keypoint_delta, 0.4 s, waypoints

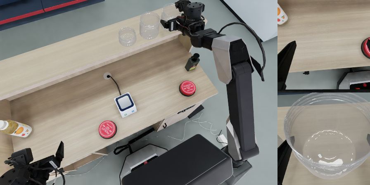R 165 527 648, -37 34 87, 92 0 39, 104. L -344 588 32, -29 59 76, 93 -1 36, 106. Camera 846, 0 91 41, 100 0 0

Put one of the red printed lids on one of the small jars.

R519480453497498500507504500 L499499499504500503496500499
